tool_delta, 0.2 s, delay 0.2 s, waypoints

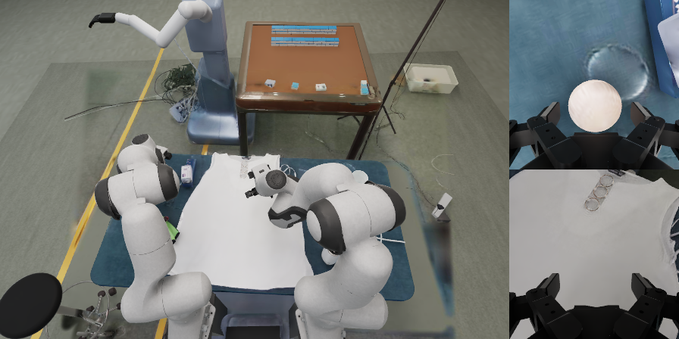R -5 1078 599, -18 91 38, 90 0 43, 85. L -491 1174 714, 0 100 -1, 94 0 -34, 85. Camera 1212, -2 83 55, 100 2 0

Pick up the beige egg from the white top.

R500499501500500500499 L500499503500501500501
